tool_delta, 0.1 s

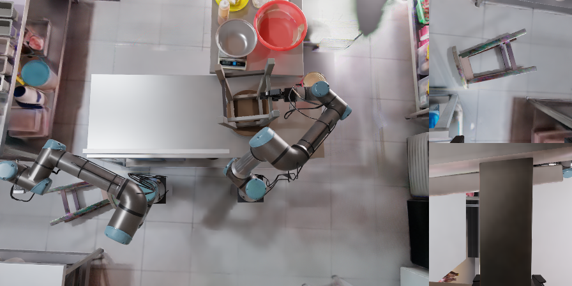R 310 1557 485, -99 13 -1, -13 -99 0, 45. L -813 1519 68, -20 98 -1, -98 -20 -1, 88. Camera 2736, 4 99 15, 100 -4 0

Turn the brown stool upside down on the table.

R500491486495500500499 L500500500500500500501
